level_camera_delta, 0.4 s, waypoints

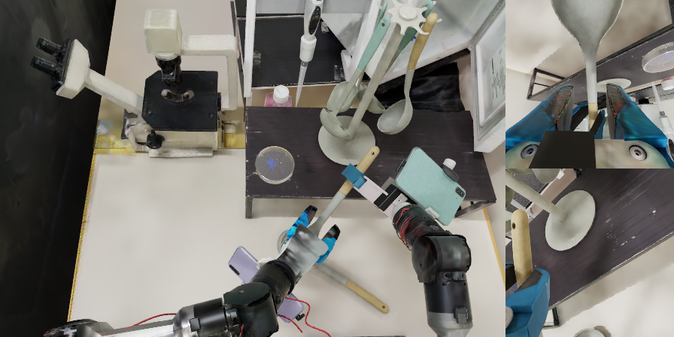R 238 778 354, -9 68 73, 79 50 -37, 20. L 165 784 256, 44 67 59, -75 -8 65, 40. Camera 1046, 3 90 43, 100 -3 0

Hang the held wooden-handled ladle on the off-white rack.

R507427527531488479480 L491522457511530522501
